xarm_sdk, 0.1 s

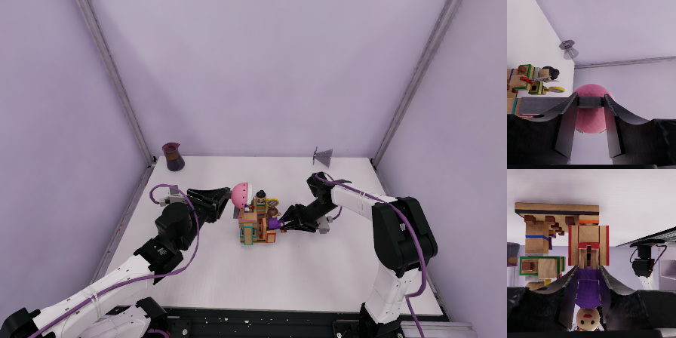R 310 -81 100, -7 60 -80, -99 -10 1, 27. L 306 114 280, 95 -30 -5, 0 -15 99, 33. Camera -126 16 825, 70 2 -71, 2 -100 -1
right.set_servo_cartesian([309.8, -81.0, 100.4, 179.3, 37.1, -84.5])
right.set_gripper_position(269)
left.set_servo_cartesian([306.3, 113.8, 280.3, 92.9, -8.4, 72.0])
left.set_gripper_position(334)

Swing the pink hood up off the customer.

right.set_servo_cartesian([309.2, -81.4, 92.9, 177.5, 36.9, -85.6])
right.set_gripper_position(0)
left.set_servo_cartesian([306.5, 114.1, 280.2, 93.0, -8.4, 72.1])
left.set_gripper_position(0)
